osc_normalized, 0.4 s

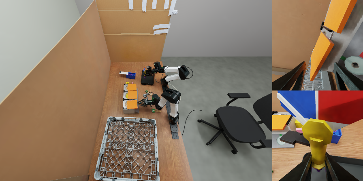R 260 -341 153, 91 1 -43, 1 -100 0, 23. L 349 77 125, 99 2 -11, -10 -28 -95, 55. Camera 379 622 1060, 0 -61 -79, -100 0 0

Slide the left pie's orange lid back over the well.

[0.000, 0.000, 0.000, 0.000, 0.000, 0.000, 1.00, -0.030, -0.003, 0.000, -0.158, -0.010, 0.029, 0.69]
